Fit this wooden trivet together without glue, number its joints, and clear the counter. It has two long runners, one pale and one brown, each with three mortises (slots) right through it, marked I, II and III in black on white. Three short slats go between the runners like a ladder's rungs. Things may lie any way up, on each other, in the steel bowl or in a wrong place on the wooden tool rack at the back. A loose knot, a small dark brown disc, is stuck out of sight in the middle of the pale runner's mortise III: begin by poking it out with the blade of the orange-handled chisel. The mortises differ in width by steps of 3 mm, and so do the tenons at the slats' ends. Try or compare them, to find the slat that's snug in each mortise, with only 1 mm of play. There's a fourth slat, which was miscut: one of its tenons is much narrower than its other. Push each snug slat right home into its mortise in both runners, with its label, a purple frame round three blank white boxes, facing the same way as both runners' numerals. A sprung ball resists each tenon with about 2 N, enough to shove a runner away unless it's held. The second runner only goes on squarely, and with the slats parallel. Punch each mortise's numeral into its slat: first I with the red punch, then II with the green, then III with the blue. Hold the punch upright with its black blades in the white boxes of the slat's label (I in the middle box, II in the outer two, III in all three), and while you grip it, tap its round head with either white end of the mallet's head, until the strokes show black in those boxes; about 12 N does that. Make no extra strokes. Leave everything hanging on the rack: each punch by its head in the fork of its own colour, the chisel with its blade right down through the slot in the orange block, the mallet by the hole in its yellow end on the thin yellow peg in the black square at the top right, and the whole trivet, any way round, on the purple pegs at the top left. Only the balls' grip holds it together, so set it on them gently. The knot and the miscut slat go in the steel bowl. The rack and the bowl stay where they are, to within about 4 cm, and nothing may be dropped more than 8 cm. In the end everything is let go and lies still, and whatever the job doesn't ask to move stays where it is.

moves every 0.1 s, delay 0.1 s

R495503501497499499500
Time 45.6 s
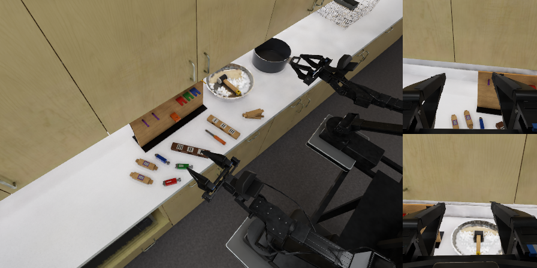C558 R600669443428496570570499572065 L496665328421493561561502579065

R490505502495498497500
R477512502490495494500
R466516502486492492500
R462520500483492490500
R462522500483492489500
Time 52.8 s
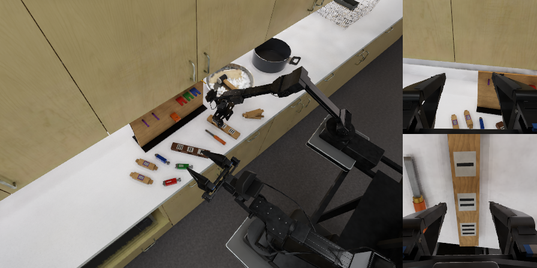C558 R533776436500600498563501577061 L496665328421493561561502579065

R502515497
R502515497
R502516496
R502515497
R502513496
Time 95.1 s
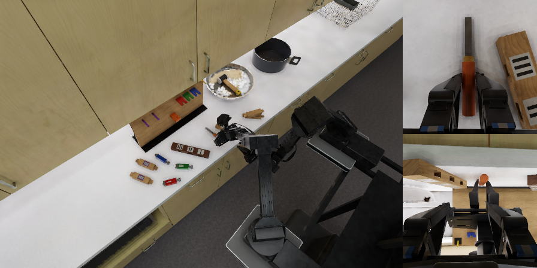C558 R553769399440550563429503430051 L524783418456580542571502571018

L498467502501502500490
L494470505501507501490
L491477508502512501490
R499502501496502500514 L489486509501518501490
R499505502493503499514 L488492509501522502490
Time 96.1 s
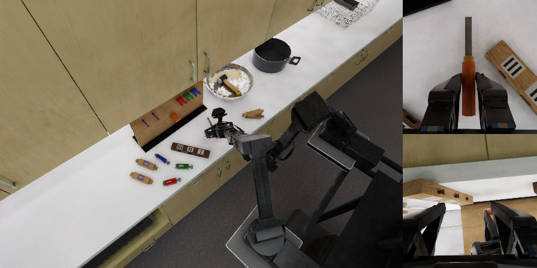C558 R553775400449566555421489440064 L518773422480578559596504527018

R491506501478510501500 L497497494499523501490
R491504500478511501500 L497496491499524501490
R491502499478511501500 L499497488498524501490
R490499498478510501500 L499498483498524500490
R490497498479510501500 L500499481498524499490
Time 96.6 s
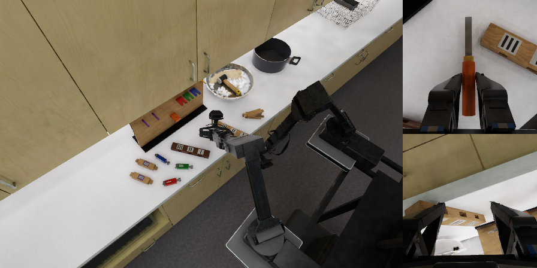C558 R551778401456580541413474458064 L518774418499579561600505495018

R490495498479510501500 L500499477498523499490
R490493497478510501500 L500499474497523499490
R489490498478510501500 L502499474497522498490
R489488498478510501500 L502501473497521498490
R489485497478510501500 L503507480498515498490
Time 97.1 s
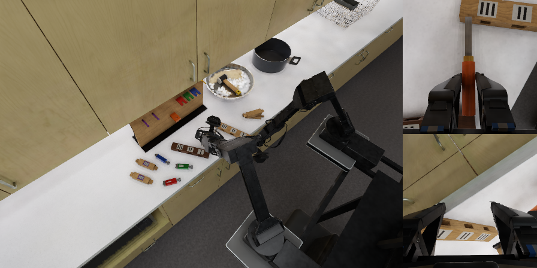C558 R550777400462590520408466481064 L517775408521582554592503460018

R490483497477511500500 L503513488498509498490
R490480498478510500500 L504516495499504499490
R491478499479510500500 L504518499
R491474500480507499500 L504513500
R493473500479506499500 L503509500
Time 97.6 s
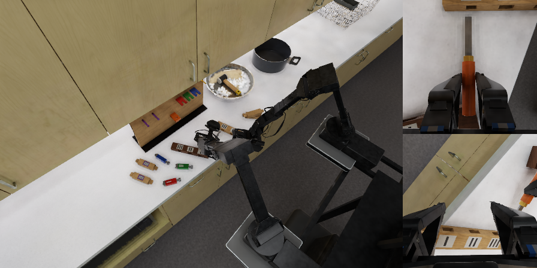C558 R548771400465593493407466510064 L517778404527582550586502450018

R493469501478508499500 L503506500
R495466502477509499500 L503505500
R489469508478508499500 L503506499
R484474514479507499500 L503507499
R478486525482506499500 L503504500
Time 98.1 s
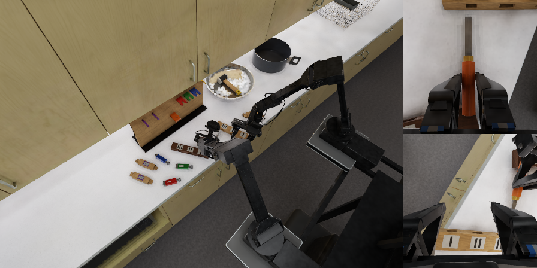C558 R546761402466588467408476531064 L517779404527582550587502450018

R477498531484505499500 L502504499
R480502528489504499500 L502504499
R482505529490503499500 L502504499
R483507531490503499500 L502503499
R484508536489503498500 L501503498
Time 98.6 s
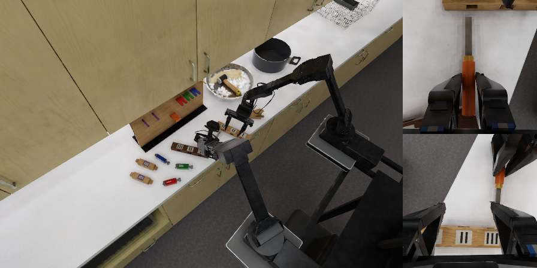C558 R539763413466583455409484539064 L518779405527582550587502450018

R488508541490504498500 L501503499
R492509541490503498500 L501503499
R495510541490503498500 L501503498
R496504528493502499500 L501502498
R499504527494502499500 L501502498
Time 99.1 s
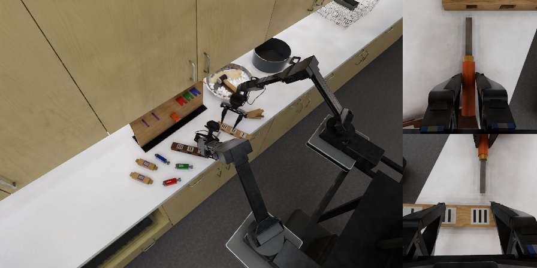C558 R537770429468577445411495545064 L518779405528582550587502450017

R500506526494501499500 L501502498
R502507526494501499500 L501502498
R502504527495502500500 L501502498
R501505519496502500500 L501502498
R498506512 L501502498
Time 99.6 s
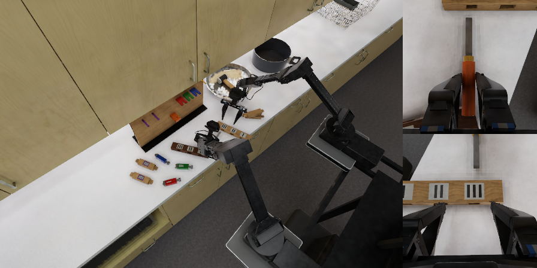C558 R539776440469573439412502547064 L518779405528582550587502450017

R498505508 L501502498
R497502507499501501500 L501502498
R497501507 L501502498
R497501506 L501502498
R497501504 L501502498
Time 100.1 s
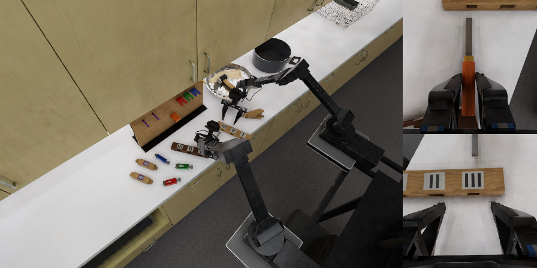C558 R539780441469572438412503547064 L518779405528582550587502450017

R495500503 L501502498
R494499504 L501502498
R494496504 L501502499
R494493504 L501502498
R494493504 L501502498
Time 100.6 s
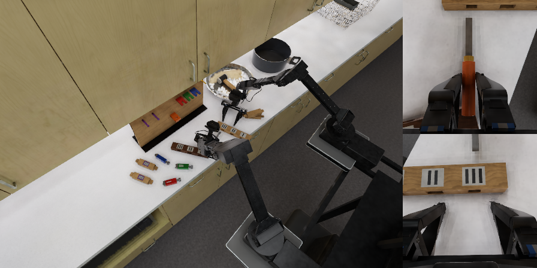C558 R540782441469572438412504548064 L518779405528582550587502450017

R495493503 L501501499
R496494503 L501502499
R498495501 L501502498
R498496501 L501501499
R499497502 L501502498
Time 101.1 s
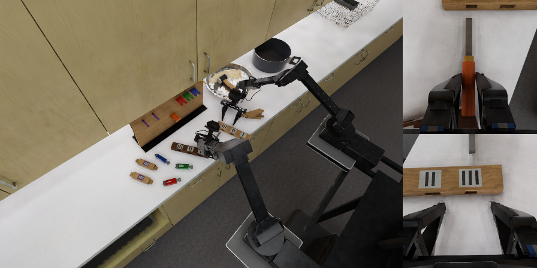C558 R539781442468572438412503548064 L518779405528582550587502450017

R499497502 L501501499
R499497501 L501501499
R499497501 L501502498
R499498502 L501502498
R499498501 L501501499
R499498501 L501501499
L501502498
L501502498
L501502498
L501502499
L501502498
L503503500
L504503502500500499490
L505505504501500499490
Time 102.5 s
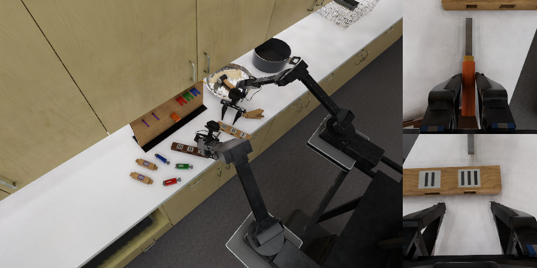C558 R538781442468572438412502548064 L518779405528582550587501450018

L506505506
L506505505501500499490
L507503506502500499490
L509504506
L507502505
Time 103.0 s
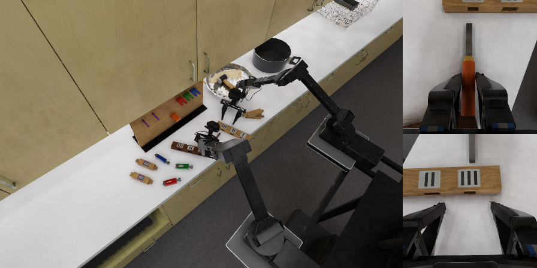C558 R538781442468572438412502548064 L518781407528580552587502451018

L507502502
L506502501
L506501501
L506501501
L506501501
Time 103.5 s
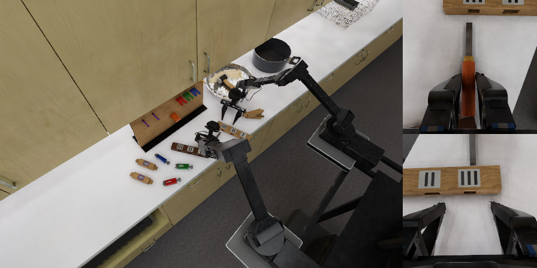C558 R538781442468572438412502548064 L519781407528580553587502451018

L505500501
L504500500
L502499500
L498499500
L498499499
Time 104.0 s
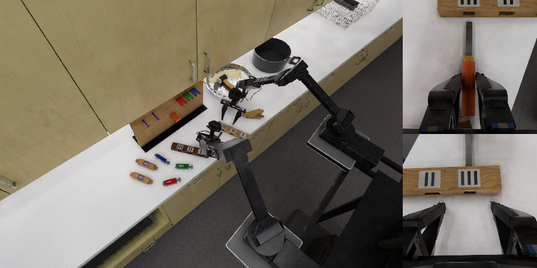C558 R538781442468572438412502548064 L521782408529580552587501450018

L498499499
L497499500
L498499499
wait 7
L500500500501500499490
L500500501502500499490
L499499502503499499490
L498499502502499499490
L499500501502499499490
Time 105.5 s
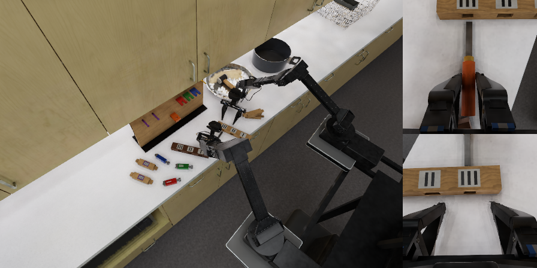C558 R538781442468572438412502548064 L521782408529579554587502450018

hold
hold
hold
hold
hold
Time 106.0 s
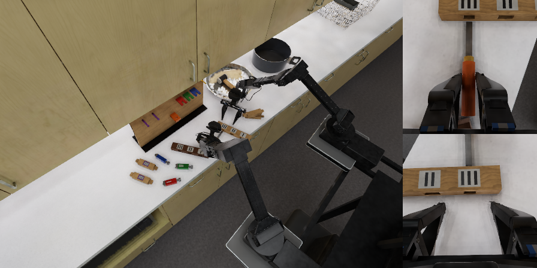C558 R538781442468572438412502548064 L521781408530578555587502451018

hold
hold
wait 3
L500500500502500499490
L501500501504500497490
L500500501505499497490
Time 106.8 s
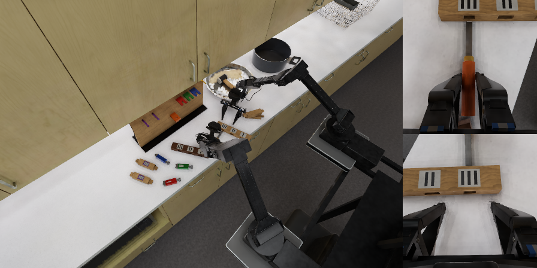C558 R538781442468572438412502548064 L521781408530577556587502450018

L499500500505498497490
L500500500503499498490
hold
hold
hold
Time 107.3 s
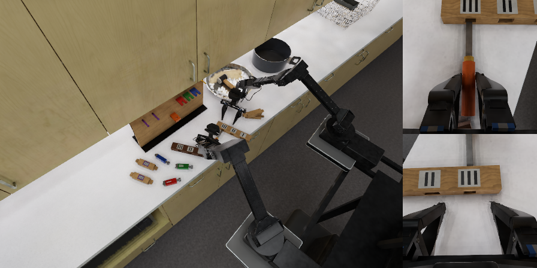C558 R538781442468572438412502548064 L521782409532573560587502451018

hold
hold
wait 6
R499501497499499499500 L501501501
R497501496 L502501502
R495502493 L502500503499500500490
